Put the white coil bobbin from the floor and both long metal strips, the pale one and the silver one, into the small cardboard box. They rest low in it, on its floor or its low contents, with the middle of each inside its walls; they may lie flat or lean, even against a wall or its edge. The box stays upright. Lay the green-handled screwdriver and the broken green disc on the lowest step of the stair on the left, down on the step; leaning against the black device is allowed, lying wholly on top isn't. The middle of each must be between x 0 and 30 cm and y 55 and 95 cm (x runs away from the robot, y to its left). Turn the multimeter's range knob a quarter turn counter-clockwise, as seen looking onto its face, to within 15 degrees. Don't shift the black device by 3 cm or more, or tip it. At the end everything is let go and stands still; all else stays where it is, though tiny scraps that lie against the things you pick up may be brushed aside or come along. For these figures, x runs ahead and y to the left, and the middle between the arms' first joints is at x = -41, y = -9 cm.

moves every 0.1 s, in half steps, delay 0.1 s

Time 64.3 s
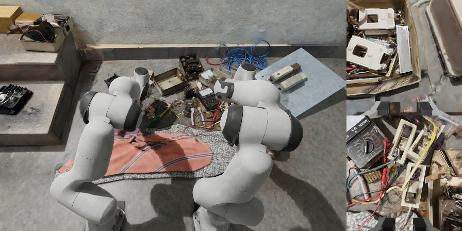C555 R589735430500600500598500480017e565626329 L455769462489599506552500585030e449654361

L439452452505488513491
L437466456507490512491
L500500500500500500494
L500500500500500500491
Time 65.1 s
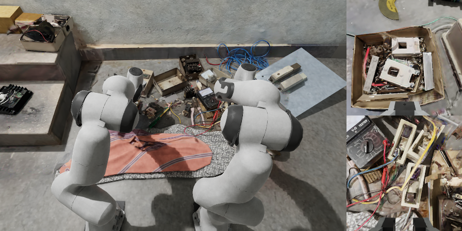C555 R589735430500600500598500480017e565626329 L444761456481598509551502586000e447645354

L502498508
L531508505495498496540
L558518503491498493540
L573524501489498493540
L586534500482498490529
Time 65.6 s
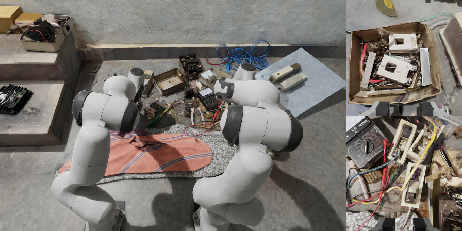C555 R589735430500600500598500480017e565626329 L447762456482598509552501586039e448646354

L588538499479496489513
L584538501479496489506
L571538502477496488500
L556534504477496488500
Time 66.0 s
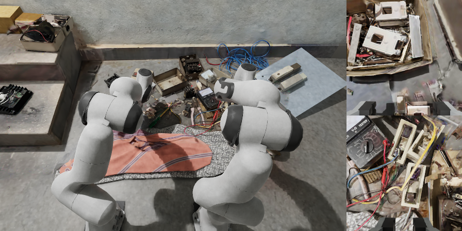C555 R589735430500600500598500480017e565626329 L460767454487599502553505585060e451650357

L544530507478496487500
L535524507481496488500
L527518507485498490500
L522516506489498493500
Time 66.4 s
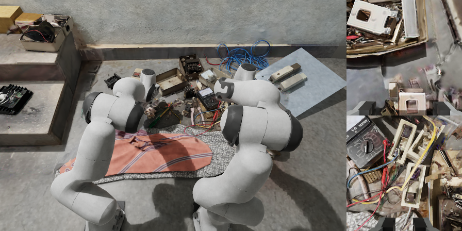C555 R589735430500600500598500480017e565626329 L466772454491599494553510585060e451654360

L519514505490498494500
L517516501492498495500
L517516501492498495500
L516518500492498495500
